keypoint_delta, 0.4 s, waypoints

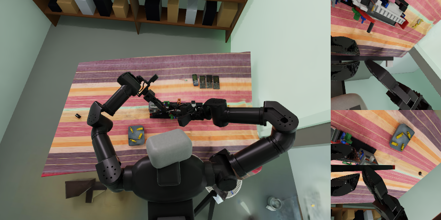R 19 984 307, -68 68 28, -29 -60 75, 25. L -15 997 312, 73 43 -53, 0 -78 -63, 12. Camera 1286, -1 96 30, 100 2 0

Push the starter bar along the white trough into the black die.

R495505501493486519507515482 L500500500500509508500491493
